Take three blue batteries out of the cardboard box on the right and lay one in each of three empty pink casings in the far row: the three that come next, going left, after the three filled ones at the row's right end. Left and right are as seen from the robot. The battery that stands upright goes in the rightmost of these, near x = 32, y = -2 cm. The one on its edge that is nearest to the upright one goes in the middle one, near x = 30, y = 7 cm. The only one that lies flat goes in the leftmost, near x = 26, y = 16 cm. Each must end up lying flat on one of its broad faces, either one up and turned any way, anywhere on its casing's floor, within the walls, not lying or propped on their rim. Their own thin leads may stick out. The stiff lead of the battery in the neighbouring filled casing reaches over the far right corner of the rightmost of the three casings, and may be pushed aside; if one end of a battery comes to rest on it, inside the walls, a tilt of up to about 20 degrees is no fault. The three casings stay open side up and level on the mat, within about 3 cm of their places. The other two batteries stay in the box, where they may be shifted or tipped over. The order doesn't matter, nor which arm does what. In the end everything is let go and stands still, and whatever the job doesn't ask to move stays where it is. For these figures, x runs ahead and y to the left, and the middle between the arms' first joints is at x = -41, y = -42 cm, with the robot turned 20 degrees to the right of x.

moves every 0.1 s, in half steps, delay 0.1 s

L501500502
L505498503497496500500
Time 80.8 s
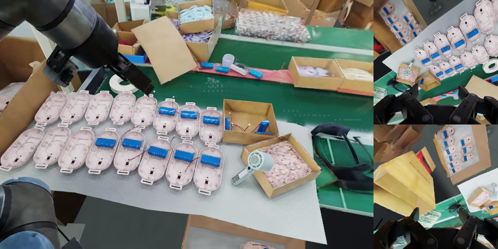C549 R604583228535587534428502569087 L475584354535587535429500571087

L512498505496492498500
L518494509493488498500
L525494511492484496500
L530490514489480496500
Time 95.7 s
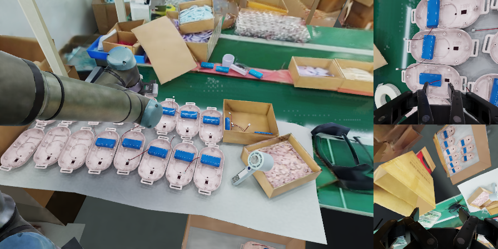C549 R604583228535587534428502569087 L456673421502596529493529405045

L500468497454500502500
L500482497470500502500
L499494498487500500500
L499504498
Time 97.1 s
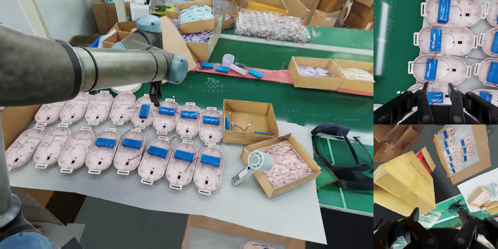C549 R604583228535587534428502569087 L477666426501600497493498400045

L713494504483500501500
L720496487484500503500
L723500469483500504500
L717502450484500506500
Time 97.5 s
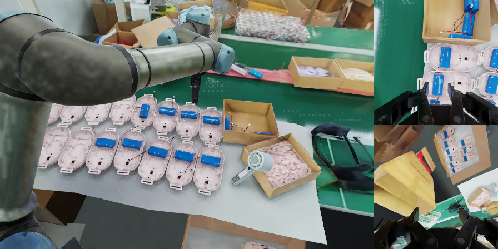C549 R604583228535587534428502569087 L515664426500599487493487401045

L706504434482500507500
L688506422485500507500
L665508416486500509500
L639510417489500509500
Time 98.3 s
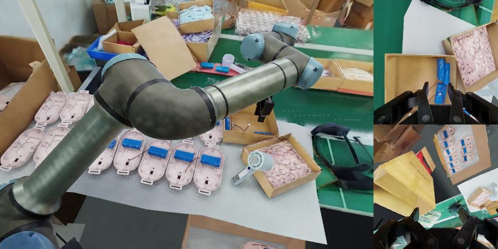C549 R604583228535587534428502569087 L570666402492596472495472404045

L505502493
hold
hold
hold
L505512493494500500484
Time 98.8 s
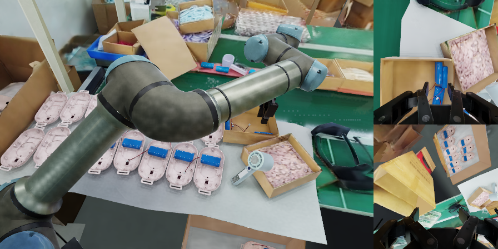C549 R604583228535587534428502569087 L572666401492596472496472404045

L508522491490500501484
L511530488487500500484
L509528489488500502500
L509528489488500502500
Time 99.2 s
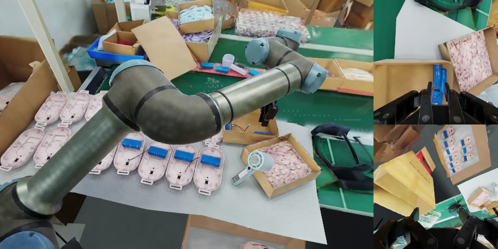C549 R604583228535587534428502569087 L574670399491594467496466406029

L509528489488500502500
L509528489487498500500
L506522492490498501500
L503520495
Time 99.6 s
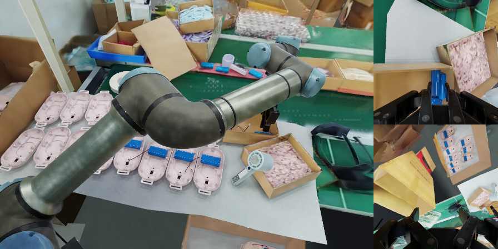C549 R604583228535587534428502569087 L575674396491592461496460408029

L499520496
L498522494
L499510496
L500506497
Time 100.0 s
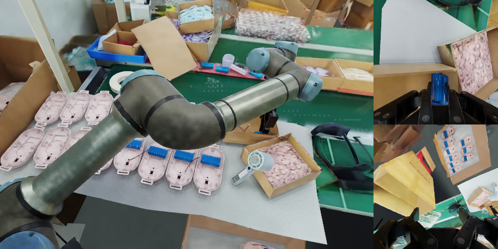C549 R604583228535587534428502569087 L575679396490590458497458409029

L500508500
L500508500
L500506500
L500504500
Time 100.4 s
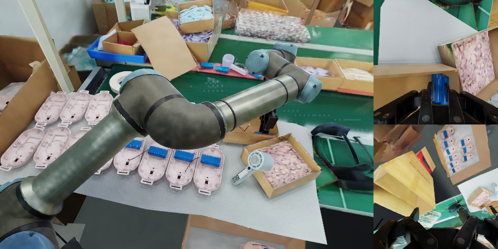C549 R604583228535587534428502569087 L575680395491591459497458409029

L500504500
L498504501
L500504503
L501504507
L499504511
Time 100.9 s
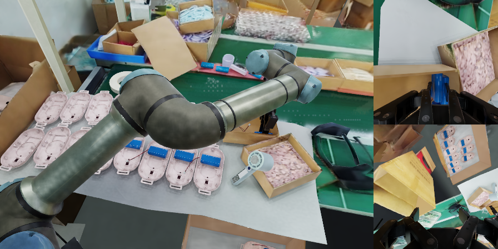C549 R604583228535587534428502569087 L575680395491591459497458409029

L499504511
L498504510
L498504510
L498504513
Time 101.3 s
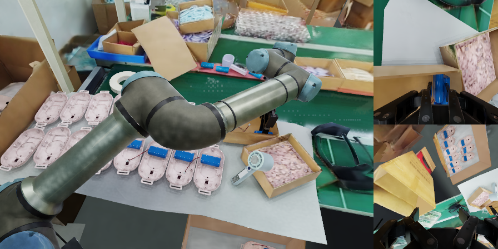C549 R604583228535587534428502569087 L576680397491591459497458409029

L498504510
L497498505
L497494500
L497494500
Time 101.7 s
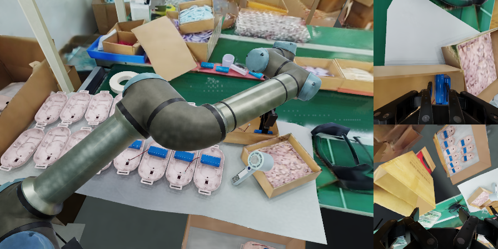C549 R604583228535587534428502569087 L576680398491591459497458409029

L500494500
L500496500
L500498500
L498502501
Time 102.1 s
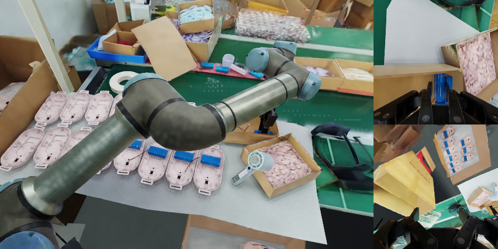C549 R604583228535587534428502569087 L576680398491590458497458409029

L501502502
L500502500
L500502503
L498502504
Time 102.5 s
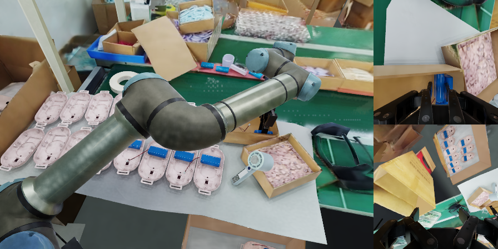C549 R604583228535587534428502569087 L575681398491590458497458409029

L501498507
L498502507
L499502508
L498502507
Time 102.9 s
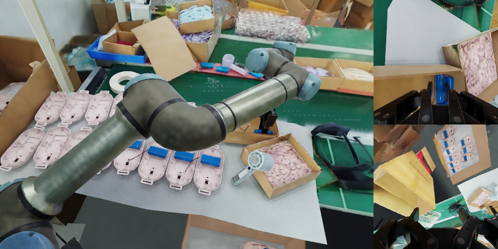C549 R604583228535587534428502569087 L576681398491591459497458409029

L498502504
hold
hold
hold
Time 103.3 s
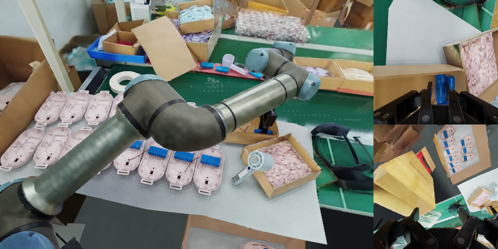C549 R604583228535587534428502569087 L576681399491591458497458409029

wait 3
L501502502509500498500
L500506503517502499500
L500508500523502499500
L502506499523502499500
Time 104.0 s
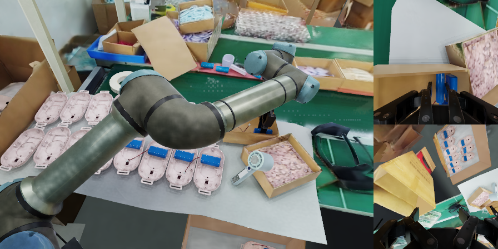C549 R604583228535587534428502569087 L575682400491592463497462407029

L500504497513500500500
hold
L503498497500500500470
L500500497500500500470
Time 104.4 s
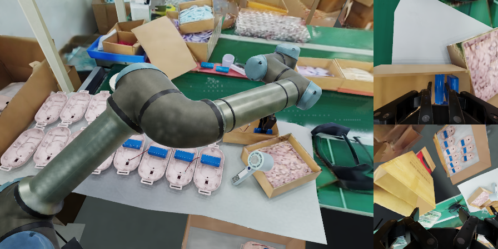C549 R604583228535587534428502569087 L575682400491596472496472404029

L500500497500500500471
L500500497500500500481
L499488498500500500481
L496476501500500500481
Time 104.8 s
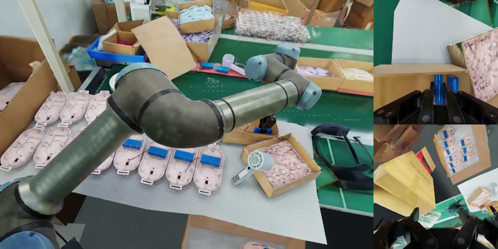C549 R604583228535587534428502569087 L575682400491596472496472404019

L494466502
L494462505
L497474505
L495476507514500498490
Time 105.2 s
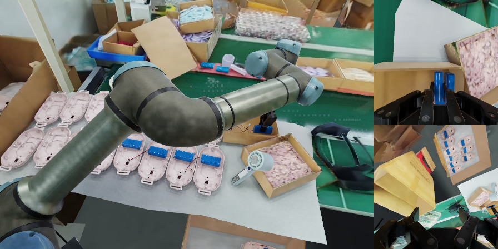C549 R604583228535587534428502569087 L574678399491596472496471404019

L496472508529500497490
L494466508539500496490
L496464508539502493490
L497476505525502495490
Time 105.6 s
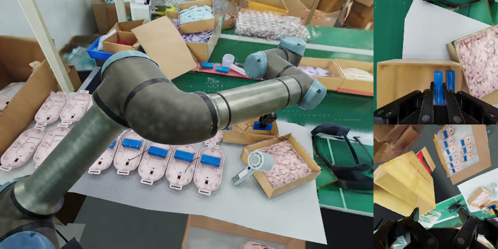C549 R604583228535587534428502569087 L573673401493599488495488401019

L498476504525500495490
L498472504529500497490
L497476503524500498490
L498476504524500498490
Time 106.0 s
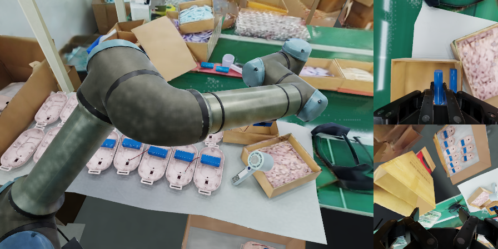C549 R604583228535587534428502569087 L573669402495600506495506400019

L498474507527500495490
L497476505526500496490
L497474505526500496490
L497474505529500497490
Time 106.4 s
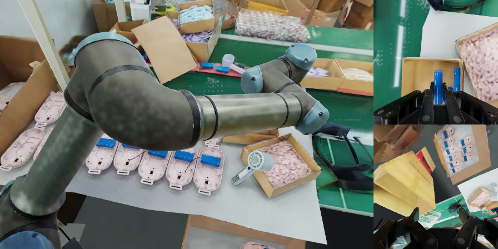C549 R604583228535587534428502569087 L572665402497598521495521402019

L495464504537500495490
L495462507539500493490
L498474504526500496490
L497476505526500496490
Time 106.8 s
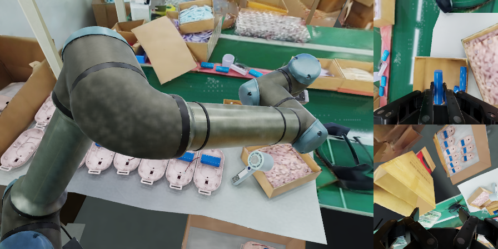C549 R604583228535587534428502569087 L571660403499592539496539408019

L497472505529500497490
L494466505537500495490
L495462507537500495490
L498476504525500495490
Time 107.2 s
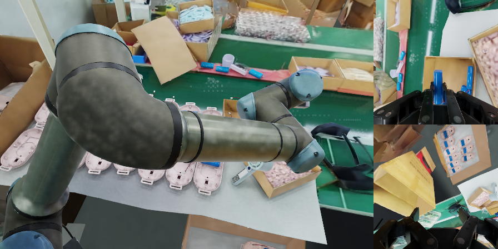C549 R604583228535587534428502569087 L570656404501583556496556417019

L498486501512500498490
hold
hold
hold
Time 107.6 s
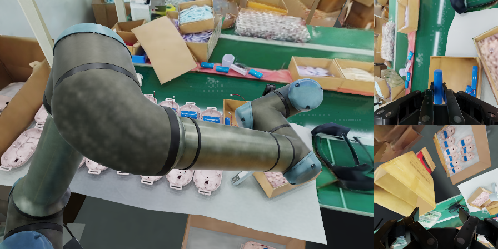C549 R604583228535587534428502569087 L570653405502577564497564423019

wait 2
L491502511
L454514539497500500490
L400528580496498501490
L341542613493498501490
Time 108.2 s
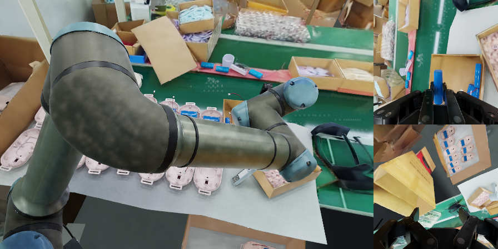C549 R604583228535587534428502569087 L565654409502577564497564423019

L293550630493498501490
L252554634492498499490
L219552623493498498490
L312532572
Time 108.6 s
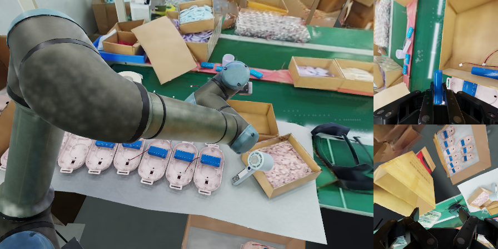C549 R604583228535587534428502569087 L527663431501580560499560420019

L301530556
L278528544
L298526537
L311518515503502500490
